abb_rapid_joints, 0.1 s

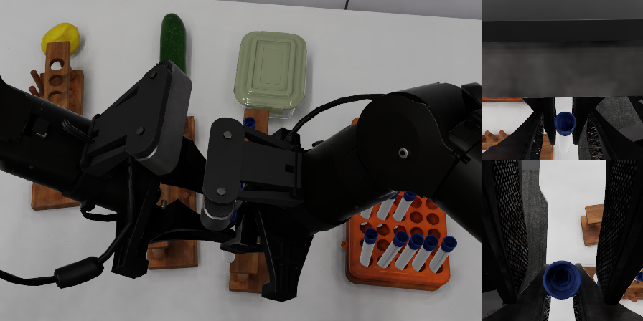R joints 36 89 -75 27 62 -57, 203 -3 255, -2 52 -85, 100 2 -1, 12. L joints -32 78 -64 -53 59 79, 203 11 302, -1 -80 -61, -100 0 1, 29. Camera 11 -25 739, 49 5 -87, 9 -100 0
T_ROB_R: MoveAbsJ [36.4,89.2,-74.9,27.0,62.2,-57.3], vmax, fine, tool0;
T_ROB_R: g_MoveTo 11.6;
T_ROB_L: MoveAbsJ [-32.2,78.1,-64.0,-52.7,58.6,78.9], vmax, fine, tool0;
T_ROB_L: g_MoveTo 29.3;

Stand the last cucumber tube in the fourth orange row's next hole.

T_ROB_R: MoveAbsJ [30.6,85.7,-70.9,28.4,63.8,-61.3], vmax, fine, tool0;
T_ROB_R: g_MoveTo 0.0;
T_ROB_L: MoveAbsJ [-33.0,74.7,-60.7,-50.3,54.2,73.9], vmax, fine, tool0;
T_ROB_L: g_MoveTo 30.4;
